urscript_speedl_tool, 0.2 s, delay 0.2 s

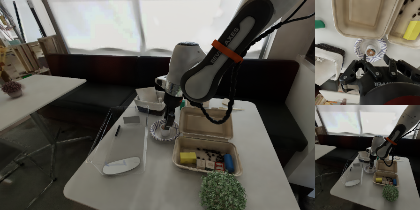R 11 431 497, -23 97 5, -3 4 -100, 67. Camera 518, -4 56 83, 100 7 0

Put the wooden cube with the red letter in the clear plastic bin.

speedl(in_tool([0.072, 0.069, -0.025, -0.07, 0.07, 0.10]), a=5)
rq_move(124)
